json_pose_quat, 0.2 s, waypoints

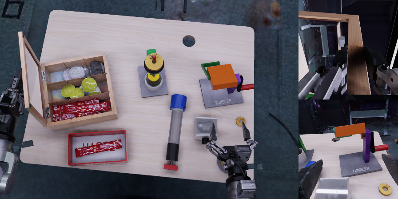R 413 -224 163, 95 11 -29, 12 -99 1, 88. L 473 378 293, 100 -8 -1, 1 -2 100, 24. Camera 169 -5 1165, 29 3 -96, 9 -100 0
{"right": {"position": [0.413, -0.224, 0.163], "rotation": [0.033, -0.801, -0.049, -0.596], "gripper": 0.088}, "left": {"position": [0.473, 0.378, 0.293], "rotation": [0.512, 0.526, 0.477, 0.484], "gripper": 0.024}}

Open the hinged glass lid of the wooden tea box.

{"left": {"position": [0.470, 0.393, 0.292], "rotation": [0.524, 0.509, 0.486, 0.480], "gripper": 0.000}}
